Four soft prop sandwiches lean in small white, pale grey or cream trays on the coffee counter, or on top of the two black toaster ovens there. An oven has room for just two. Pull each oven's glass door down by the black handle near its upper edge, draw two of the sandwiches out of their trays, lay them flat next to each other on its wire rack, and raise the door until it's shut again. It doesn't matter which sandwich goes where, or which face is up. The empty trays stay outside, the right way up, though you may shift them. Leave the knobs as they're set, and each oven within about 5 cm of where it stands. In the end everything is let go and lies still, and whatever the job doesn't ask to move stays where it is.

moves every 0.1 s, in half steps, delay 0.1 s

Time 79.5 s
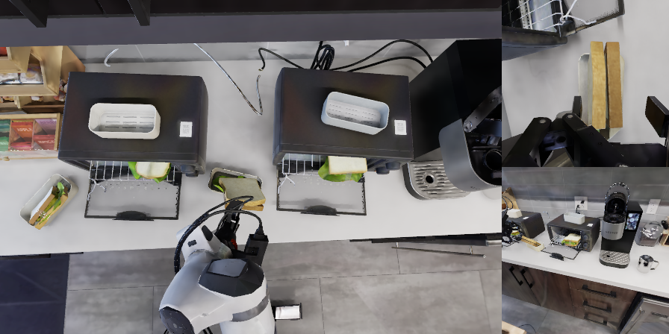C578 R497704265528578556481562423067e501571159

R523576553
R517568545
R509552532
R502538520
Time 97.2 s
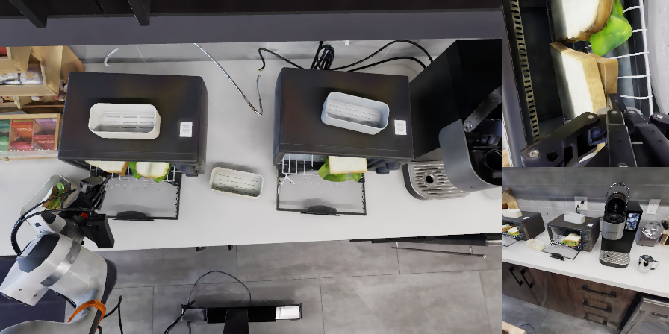C578 R406714293525549584484587454001e447601175

R499504504495496496500
R501504503
R501504503
hold
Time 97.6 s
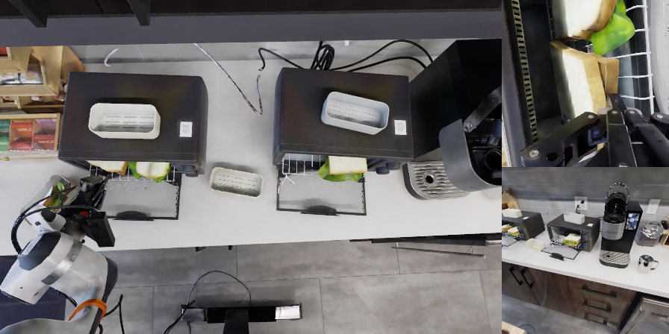C578 R406714293524549584486587453001e447602175

R499502497
R497502495
R497502495
hold
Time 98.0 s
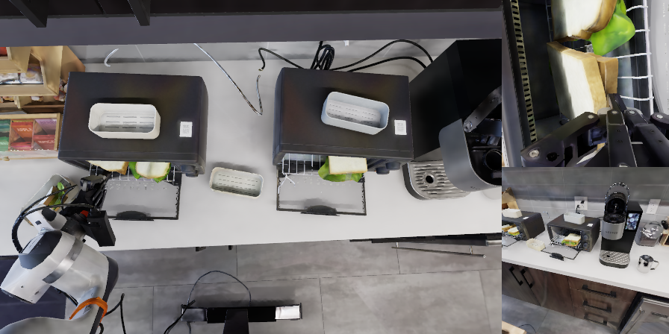C578 R406714293524550583487587452001e447602176

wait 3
R508490480500496500500
R513484458500492500500
R536478452500490500500
R557474453501492503500
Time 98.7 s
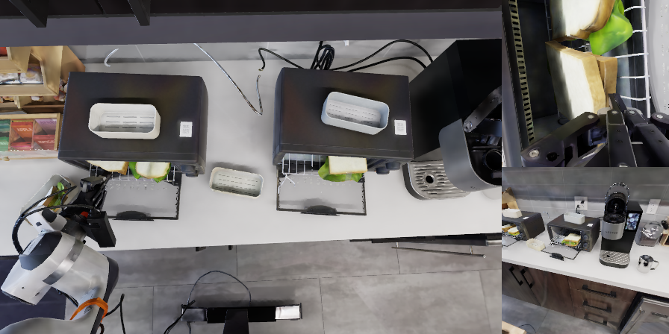C578 R406714292523550583489587451001e448601175

R583470461501494504500
R600470468500496506500
R590474474500498506500
R565478485500500506500
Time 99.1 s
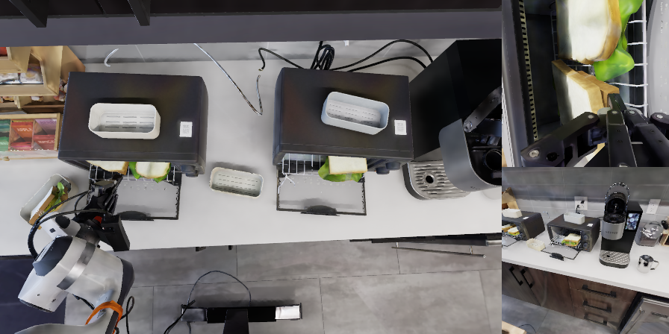C578 R414713290521549584491587451001e451596174

R543482497500500506500
R522488509500498506500
R513492519500498506500
R509494526500498506500
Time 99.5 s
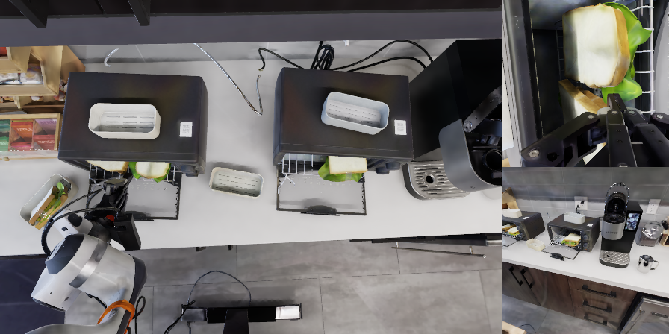C578 R422711291521550584491587451001e454593174

R504494535
R495496528
R488500519
R480504511
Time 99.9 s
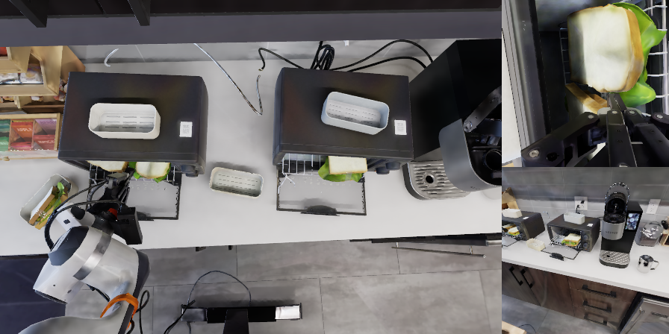C578 R423710295521550584488586451001e455594175

R477504506
R476504503
R477504499
R480504498
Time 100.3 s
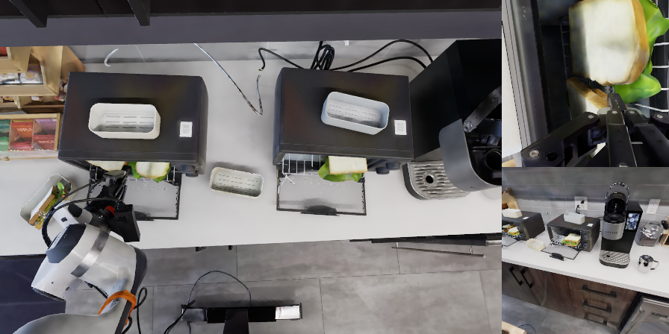C578 R421710296520550584488587451001e454595176

R484502497
R490502499
R492502498
R503502490
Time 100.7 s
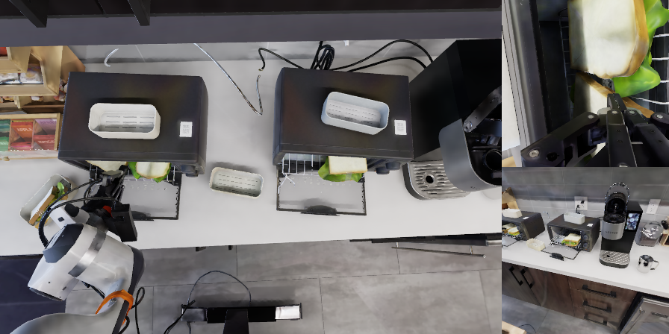C578 R419710296519550584488586451001e454595176

R509502484
R509502465
R510502449
R506500439
R507492437
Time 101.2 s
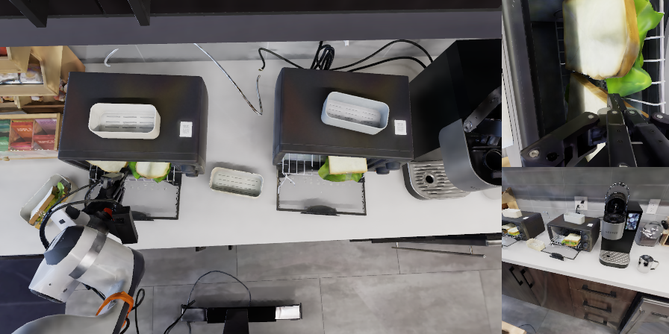C578 R419712294519551584490586450001e453595175

R510486449
R514480456506502502500
R516480461506504502500
R516480463506504502500
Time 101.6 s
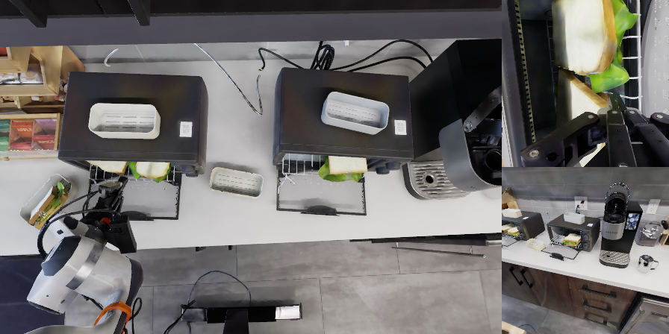C578 R418713288519552583491585449001e453594173

R516480463506504502500
R514482462505504504500
R514482462505504504500
R515482467505504504500
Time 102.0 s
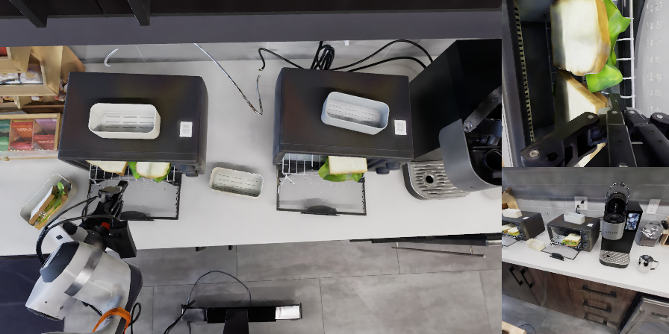C578 R418713285519552583491585449001e454592172

R515482473506502502500
R513482477508502502500
R514482481508502502500
R512482483508502502500
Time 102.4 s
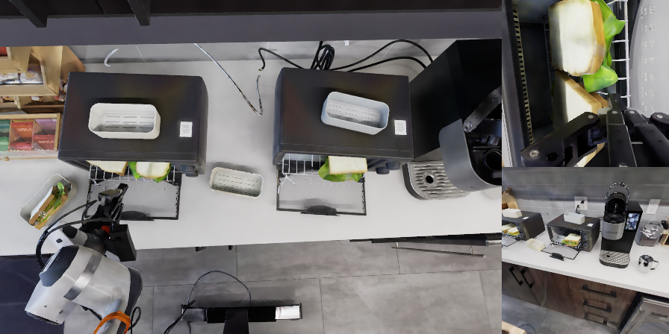C578 R419712284519552583491585449001e454592171

R511482485505502504500
R509484486
R509486492
R508490496
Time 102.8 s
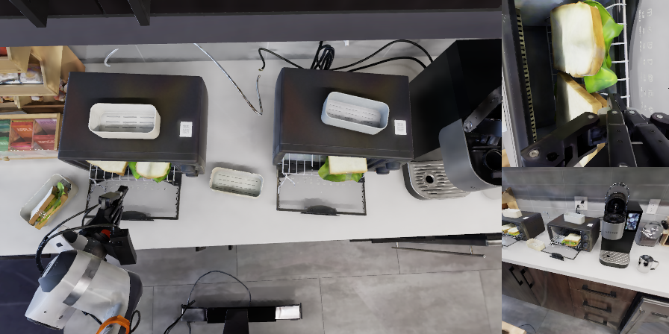C578 R419711282519551584489586450001e455590170

R504496499
hold
R499504504
R497504503
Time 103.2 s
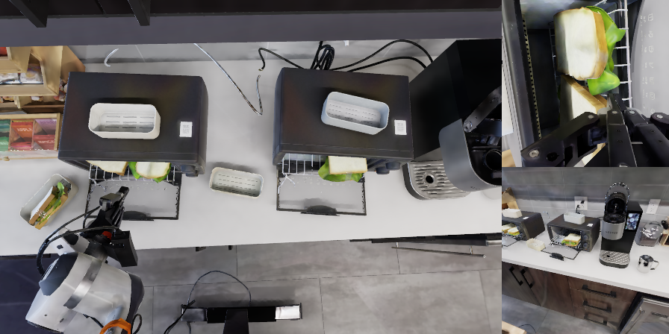C578 R420710281519550584489586451001e456589168

R497504503
R497504503
R497504503
R497504503
R497504503
R497504503
R479510479
R464516455498498499500
R452520439496498501500
R449524423494500500500
R450526417493502502500
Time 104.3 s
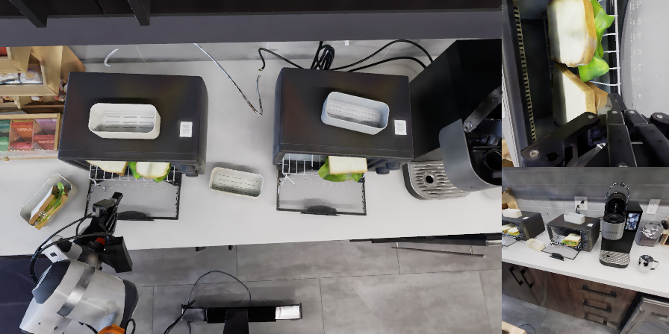C578 R415711276517551584490586450001e454589167

R454524419494502500500
R455524417492502500500
R457522417492502500500
R456522419492502500500
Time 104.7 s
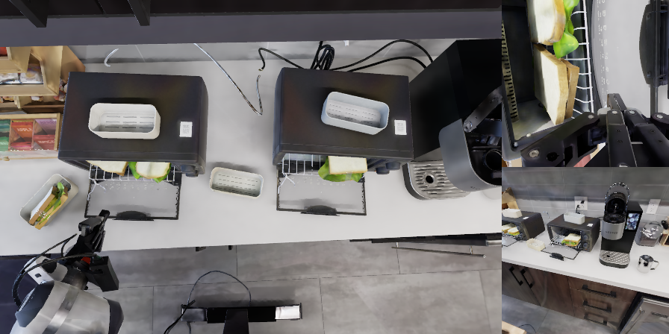C578 R406715264515554583489584448001e452589163

R462534427492502498500
R466548435492502498500
R480570458493502496500
R489588480495502496500
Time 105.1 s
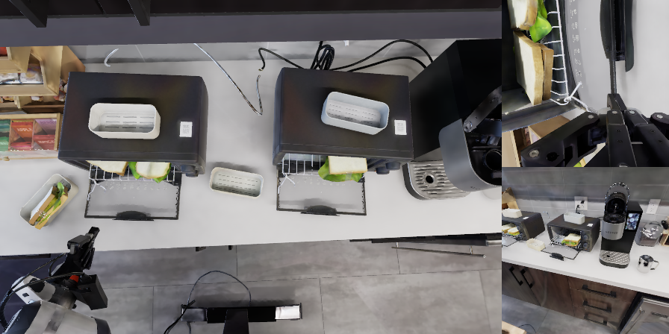C578 R399719254514556582489583445001e449591160

R496586513
R493582536
R490556566
R489532589
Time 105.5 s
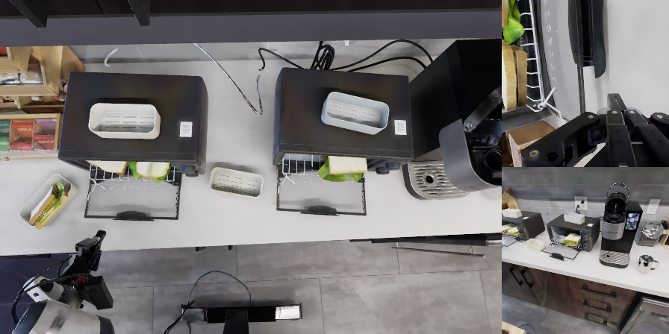C578 R400730253517556581491583445001e443597162

R489514591496500505500
R490486572494498505500
R490462547493496502500
R488426538496490501500
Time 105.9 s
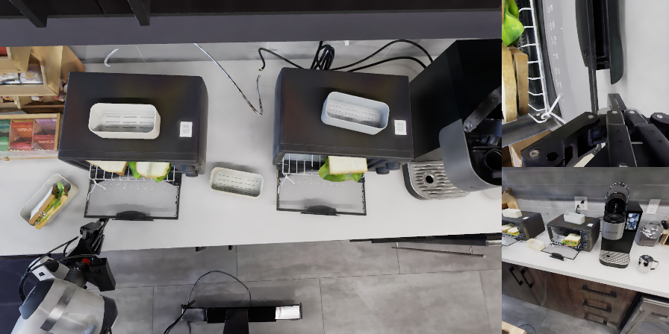C578 R400732263517556581488583446001e441601166

R490394539496486499500
R493370555496480499500
R501358565496476501500
R508368576494476500500
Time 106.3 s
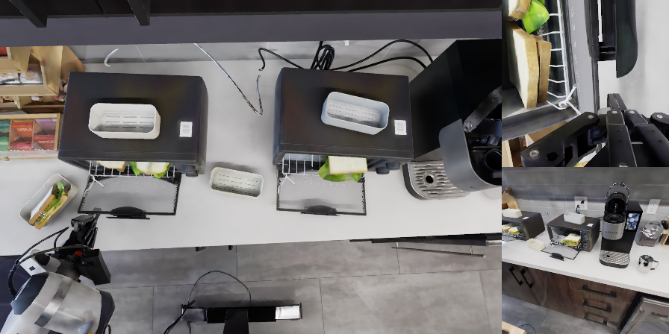C578 R397721269513555582491583445001e446597166

R514382584494476500500
R513408586494480498500
R510430583496486499500
R504448575497490497500
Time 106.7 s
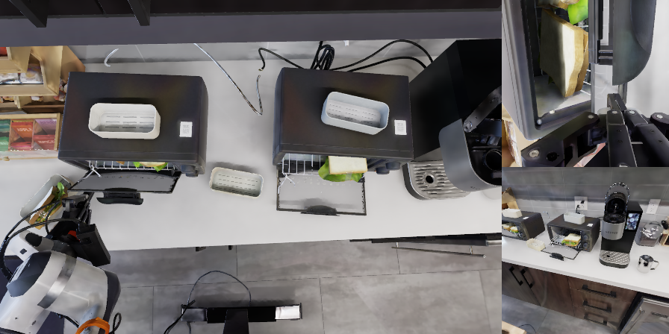C578 R399706281505556582496583444001e453591168

R497462564499492497500
R494472553496492499500
R494482546496494499500
R493490542496494499500
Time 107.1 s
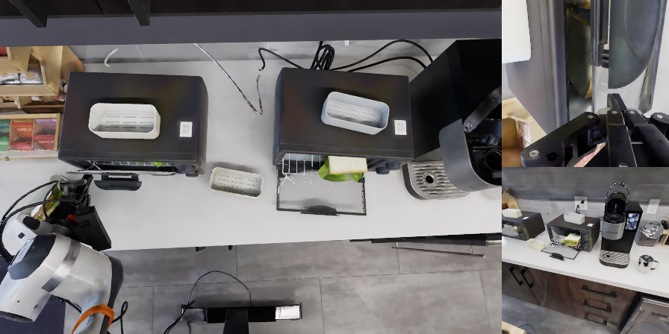C578 R399701288503556583498583444001e455591170

R494494540496496499500
R493498536496496499500
R493500536494496500500
R494500534494496500500
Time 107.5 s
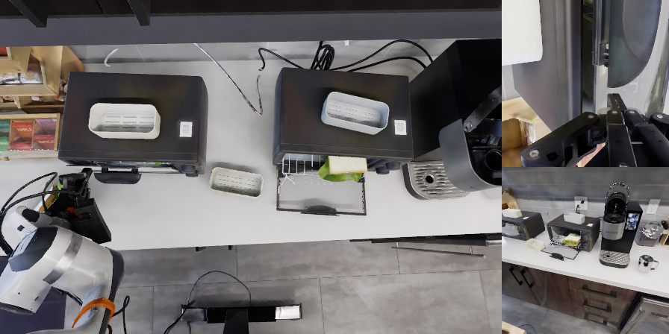C578 R399699292503555583498583445001e455591172

R494500532494496500500
R494502525496496501500
R494502519
R493504515496496499500
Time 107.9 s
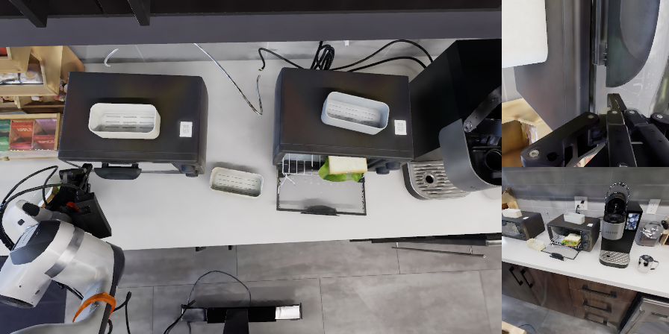C578 R399698295502556583498583444001e455592173

R494504513494496498500
R494504513494496500500
R495502511494496500500
R496502511
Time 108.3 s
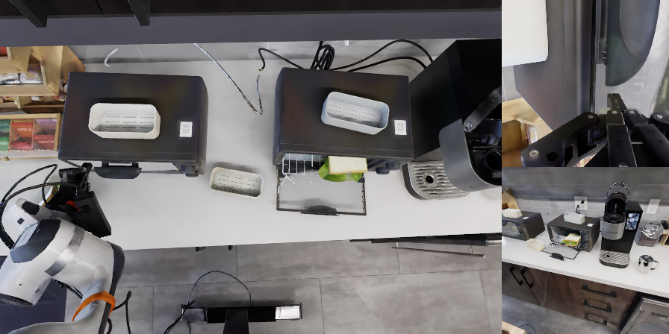C578 R399698295502556583499583444001e455593174

R498502508
R498502506
R498500506
R498500506
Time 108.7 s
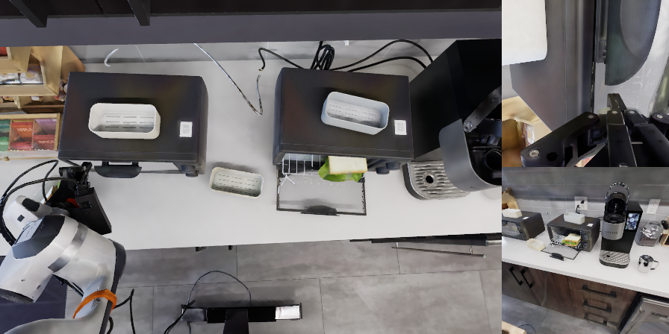C578 R399699296501558581499581442001e455593174

R500500506
R500500506
R500498506
R500498506
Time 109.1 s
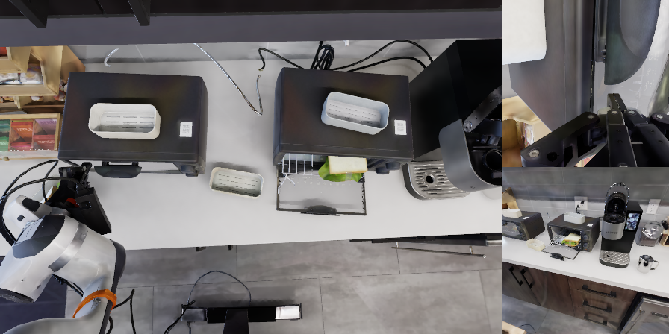C578 R399699296501558581499581442001e455593175

R500498506
R500498506
R500492481
R499488456499504502500
R497480430493510508514
R494472406486518517507
R497466396480526523513
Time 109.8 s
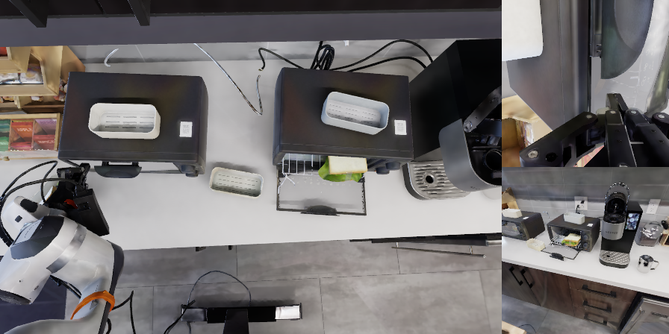C578 R398699295500559581498581441003e455593174

R504462394475530526500
R509464402471532527515
R513470410470532528508
R515476417468532528515
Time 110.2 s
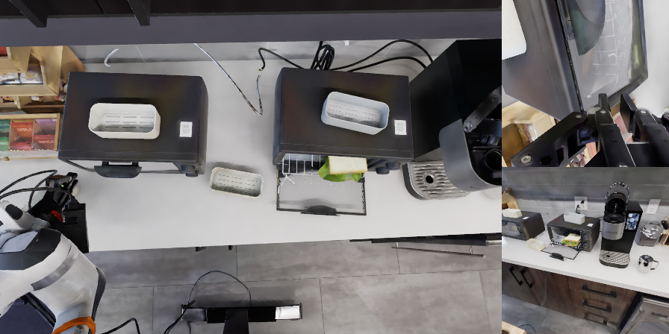C578 R392694285500569573475570434021e459588171

R518480422468532528508
R517482426466532527514
R515484425467532525507
R512488426467532525512
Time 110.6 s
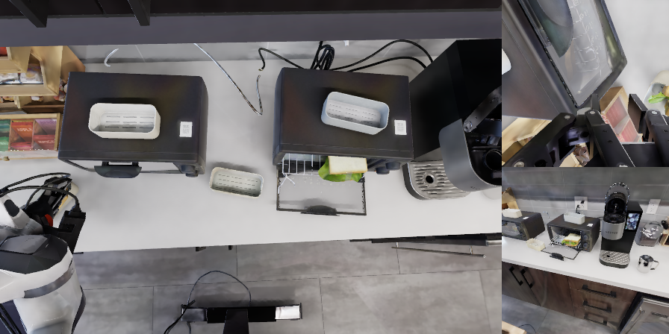C578 R391691280497579562453553430037e464584170

R511492426467532525506
R509498430467534525510
R509502432467534525505
R508506433468534523507
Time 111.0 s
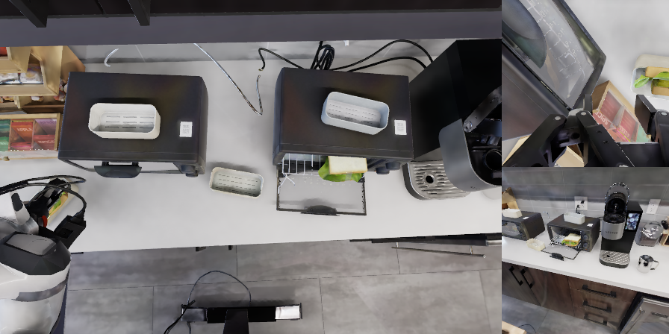C578 R388689276492586550433533433049e467583170

R508508433468534523500
R506508435468534523506
R505510437468534523500
R503512438468534523505
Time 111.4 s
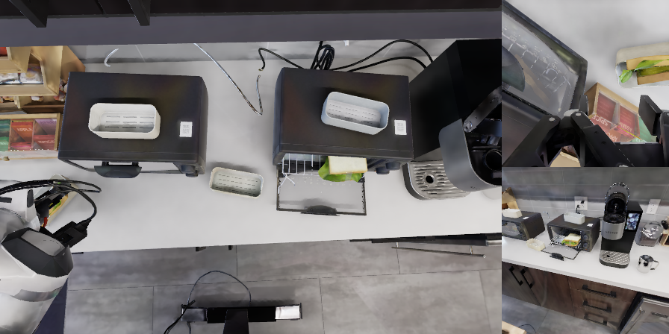C578 R387690274486590541420515442055e468583171

R501512442468534523500
R499514443468534523500
R496518444468536523500
R494522446469536524500
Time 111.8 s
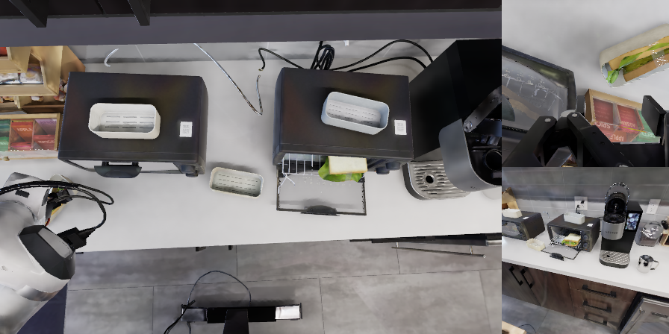C578 R385691272477592531409492459060e469583172

R491526447469538524500
R491530449469538524505
R488532452469540526505
R487534454469540526500
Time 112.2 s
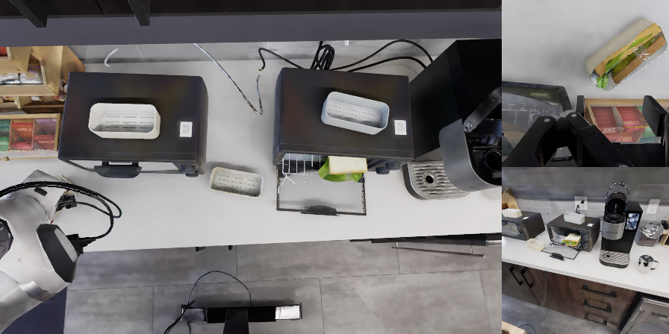C578 R383692270469592524406474477063e470583174

R485534455469542526500
R484536457469542524500
R482534457469542524500
R481534459469542524500
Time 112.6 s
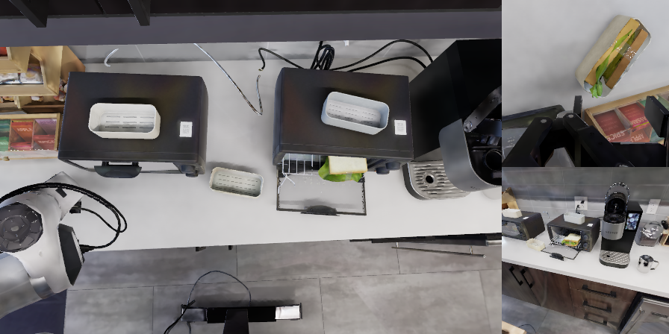C578 R381695270460590519408460497065e471585176

R481534459469542526500
R481534459469538524500
R483532459473534521500
R485528460476528516500
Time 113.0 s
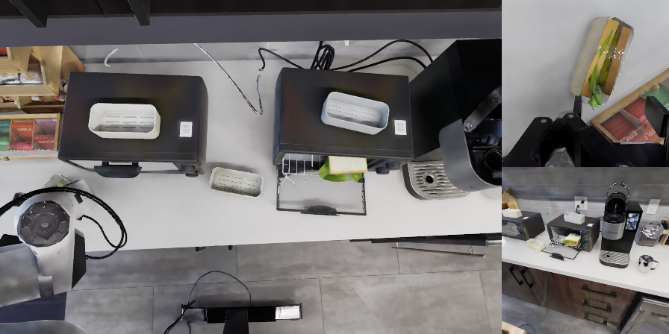C578 R379699270451585517417448522065e471587180

R483526461479524514500
R481524461479524514500
R478524462478524516500
R482520463484516512500
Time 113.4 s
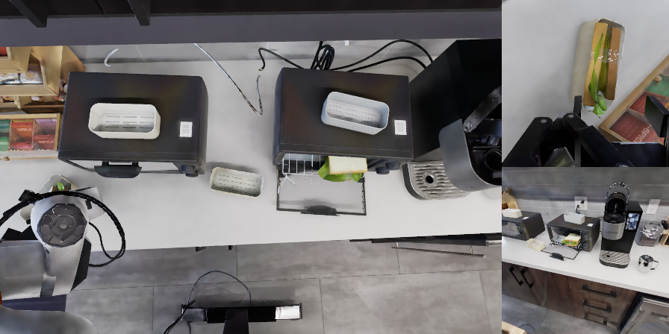C578 R377702269444581517429443540065e471588182

R486516464490508505500
R488510465493500502500
R488508465
R489506463
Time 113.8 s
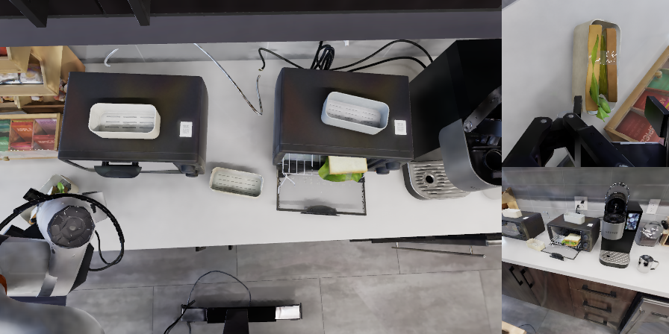C578 R377703269442580518434441547065e472589184

R489508463496496499500
R492508466
R498508472
R504506480
